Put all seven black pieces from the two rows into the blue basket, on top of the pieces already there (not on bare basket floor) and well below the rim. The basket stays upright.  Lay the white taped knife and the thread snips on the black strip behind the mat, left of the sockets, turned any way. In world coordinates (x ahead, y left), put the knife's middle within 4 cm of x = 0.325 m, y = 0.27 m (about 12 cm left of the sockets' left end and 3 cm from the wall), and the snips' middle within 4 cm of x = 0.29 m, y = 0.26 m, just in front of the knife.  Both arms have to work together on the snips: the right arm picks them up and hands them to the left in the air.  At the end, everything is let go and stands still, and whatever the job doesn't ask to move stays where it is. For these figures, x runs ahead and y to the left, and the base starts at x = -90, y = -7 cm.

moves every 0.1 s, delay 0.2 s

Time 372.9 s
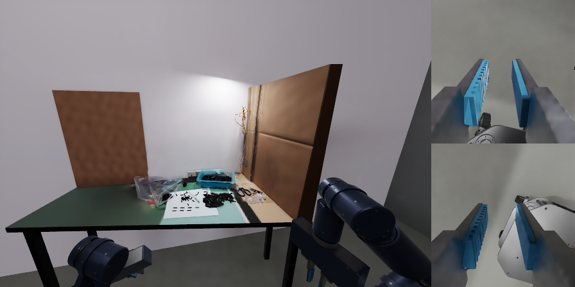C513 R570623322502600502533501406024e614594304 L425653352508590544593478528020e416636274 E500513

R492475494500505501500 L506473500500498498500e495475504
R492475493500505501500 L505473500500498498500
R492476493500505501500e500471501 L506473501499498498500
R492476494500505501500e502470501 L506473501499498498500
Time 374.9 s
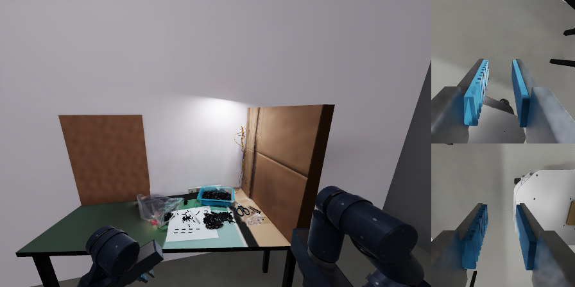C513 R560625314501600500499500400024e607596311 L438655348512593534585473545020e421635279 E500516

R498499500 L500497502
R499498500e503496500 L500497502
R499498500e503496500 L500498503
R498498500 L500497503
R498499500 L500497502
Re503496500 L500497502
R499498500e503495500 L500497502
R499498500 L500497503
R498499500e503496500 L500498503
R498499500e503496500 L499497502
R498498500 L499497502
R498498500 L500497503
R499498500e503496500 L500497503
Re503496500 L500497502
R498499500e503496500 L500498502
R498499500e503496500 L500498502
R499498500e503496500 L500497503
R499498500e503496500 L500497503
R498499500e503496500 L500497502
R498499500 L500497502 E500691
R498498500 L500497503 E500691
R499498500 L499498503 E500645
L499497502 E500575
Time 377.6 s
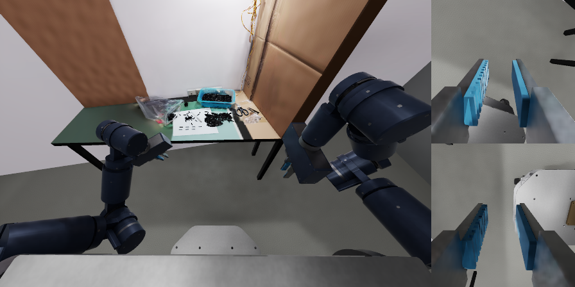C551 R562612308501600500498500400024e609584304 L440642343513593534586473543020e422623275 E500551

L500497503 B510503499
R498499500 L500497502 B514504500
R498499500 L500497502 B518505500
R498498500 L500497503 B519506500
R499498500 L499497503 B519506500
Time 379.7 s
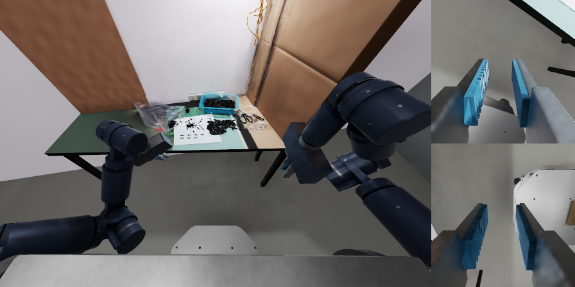C551 R560612308501600500498500400024e607584304 L437642343513593534586473543020e420622275 E500551

R498499500 L499497502 B520507500
R498499500 L499497503 B519506500
R499498500 L500497503 B519506500
R499498500 L500498502 B519506501
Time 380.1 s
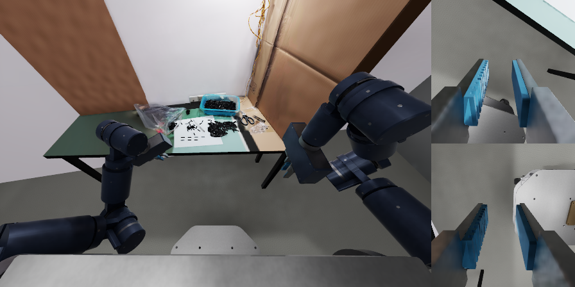C551 R560612307501600500498500400024e607584303 L437642342512593534586473544020e420623273 E500551

R498499500 L500498502 B519507501
R498499500 L500497502 B519507500
R499498500 L500497503 B519507500
R499498500 L500497503 B519507501
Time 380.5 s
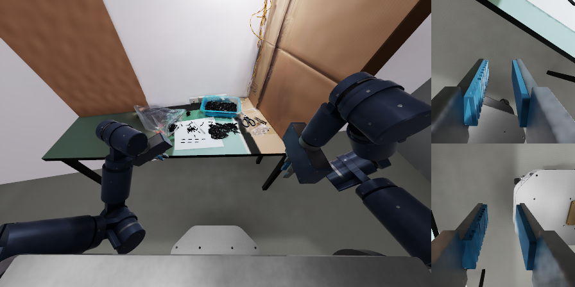C552 R560614306501600500498500400024e607585302 L437643340513593534586473544020e420624272 E500551

R498498500 L500497502 B520506501
R498499500 L499497502 B520506501
L499498502 B520506501
R499498500 L500498503 B520507500
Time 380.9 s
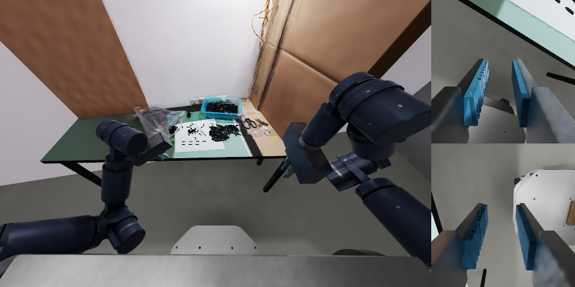C551 R560613305501600500497500400024e606585301 L437643341513593534586473543020e419623273 E500551

R499498500 L500497503 B519507500
R498499500 L500497502 B519507501
R498498500 L500497502 B519507501
R498498500 L500497502 B519506501
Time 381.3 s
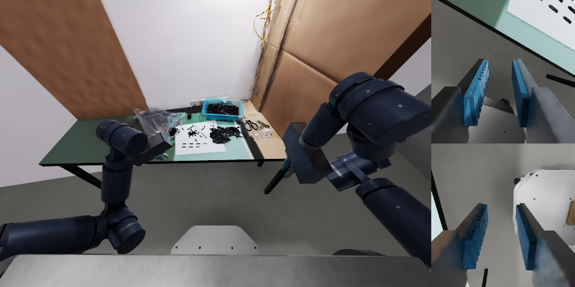C552 R558611310501600500498500400024e605583306 L436641345513593534586473544020e419622276 E500551

L500497503 B519506501
L500497503 B519506501
L500497502 B520507500
L500497502 B520507500
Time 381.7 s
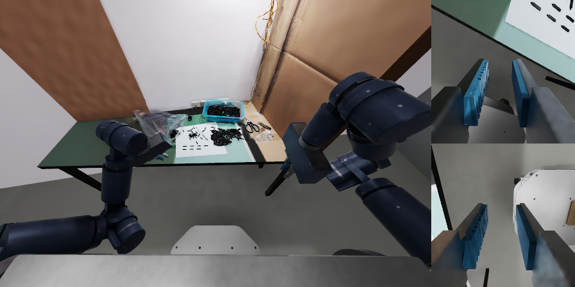C551 R563614307501600500498500400024e610585303 L441643342513593534586473543020e423624274 E500551

L500497503 B520507501
L500497503 B520507501
L499498502 B519507501
L499498502 B519507501
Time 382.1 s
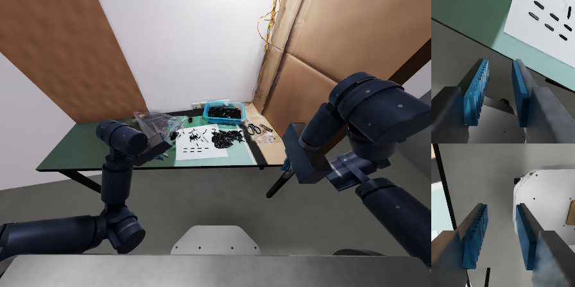C551 R560612306501600500498500400024e607584302 L438642341513593534586473544020e420623273 E500551

L500497502 B519506500
L500497502 B519506500
L500497503 B520506501
L500497503 B520507501
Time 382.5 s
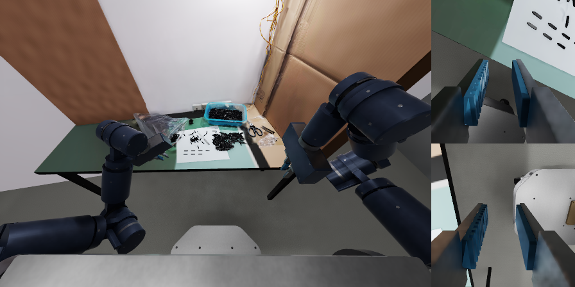C551 R563613311501600500499500400024e610585307 L441643345513593534586473544020e424623277 E500551

L500497502 B520507501
L500498502 B519507501
L500498503 B519507501
L500497503 B519506501
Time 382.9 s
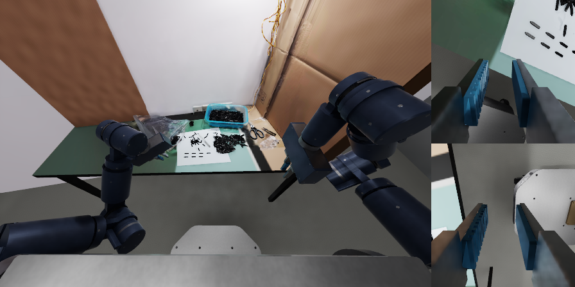C551 R559611308501600500498500400024e606583304 L437641344513593534586473543020e419622275 E500551

L499497502 B519506500
L499497502 B520506500
L500497502 B520507501
L500497503 B520507501
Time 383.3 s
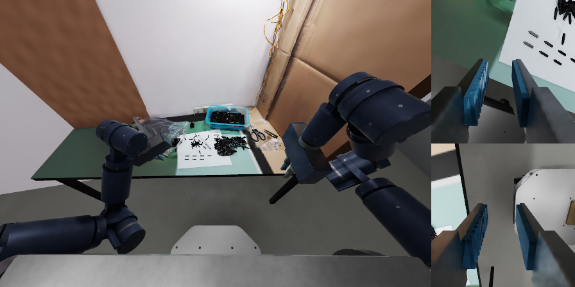C552 R555612304501600500498500400024e602584299 L433642339513593534586473543020e415623271 E500551

L500497503 B519507501
L500498502 B519507501
L500498502 B519506500
L500497502 B519506500
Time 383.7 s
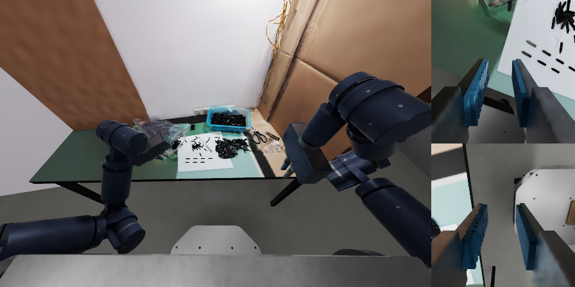C552 R560612305501600500499500400024e607584302 L438642339512593534585473544020e421623271 E500551

L500497502 B520506501
L500497503 B520507501
L500497503 B520507501
L500497502 B519507501
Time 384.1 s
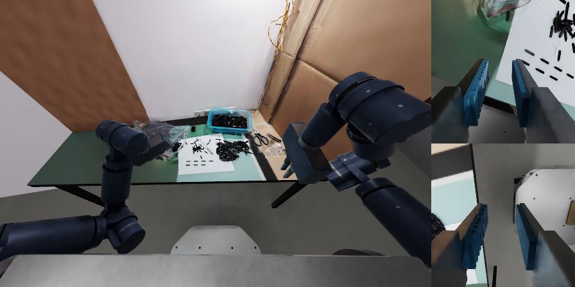C552 R562611308501600500498500400024e609583304 L440641344513593534586473543020e422622275 E500551

L499498502 B519507501
L499498503 B519506500
L500497503 B519506501
L500497502 B520506501
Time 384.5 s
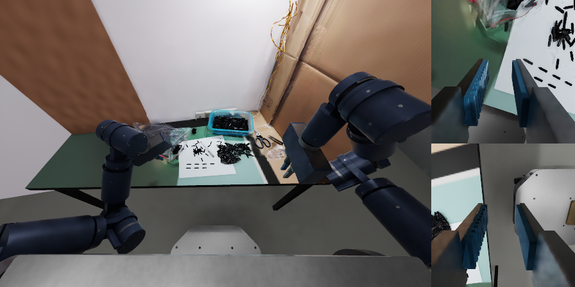C551 R560612306501600500500500400024e607584303 L437642340512593534585473545020e421623271 E500551

L500497502 B520507501
L500497502 B520507501
L500497503 B519507500
L500497503 B519507500
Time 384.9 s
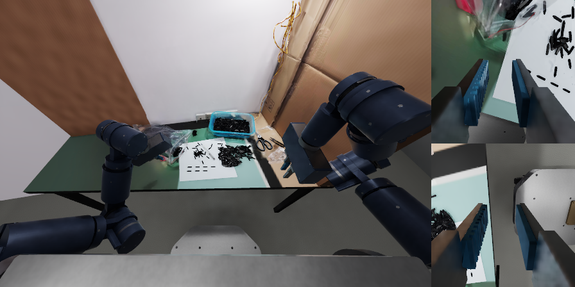C551 R561611306501600500499500400024e608583303 L438641340512593534585473545020e421622272 E500551

L500498501 B519506501
L500498501 B519506501
L500499502 B519506501
L500499502 B520507501
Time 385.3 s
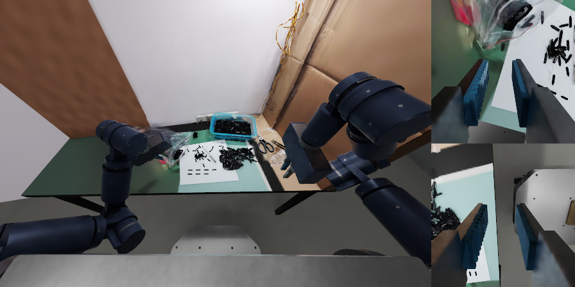C551 R559610306501600500499500400024e606582302 L437640341513593534586473544020e419621272 E500551

L499498501 B520507501
L499498501 B520507501
L500498502 B520507501
L500498502 B519506501
